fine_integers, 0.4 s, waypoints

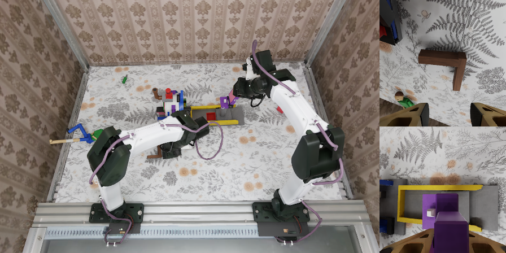R 410 -168 199, 46 32 -83, 5 -94 -33, 15. L 223 124 101, 19 43 -88, -93 -19 -30, 34. Camera -158 1 948, 49 3 -87, 0 -100 -3
40984,-16809,19913,-27167,387,-6697,1549,22312,12368,10131,-21068,16156,1558,3435

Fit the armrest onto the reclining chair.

41197,-17984,19618,-27490,388,-6884,0,20865,14602,8357,-19843,16507,3164,3482
